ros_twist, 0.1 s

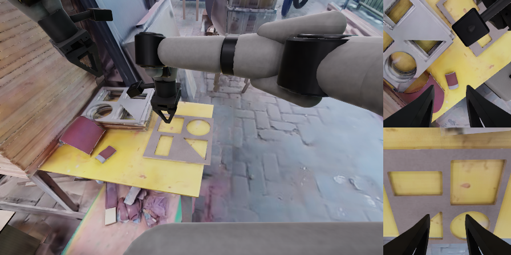R 505 127 86, 0 0 -100, 99 -15 0, 39. L 498 296 246, 10 -29 -95, -74 -66 13, 34. Base. Camera 65 59 482, 70 0 -71, 0 -100 0

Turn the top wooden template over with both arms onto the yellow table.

finished: true
